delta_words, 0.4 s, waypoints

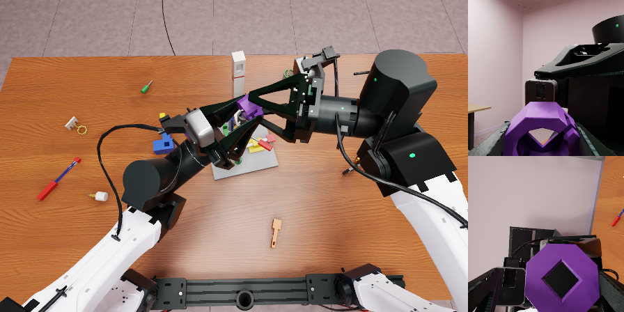R 39 369 233, -97 11 20, 13 99 9, 62. L 25 380 232, 77 -41 49, 53 0 -85, 42. Camera 795, 1 93 38, 100 -1 0

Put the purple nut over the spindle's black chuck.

R down 7 away 5 tipnear 1 cw 1 open 1 L close 42
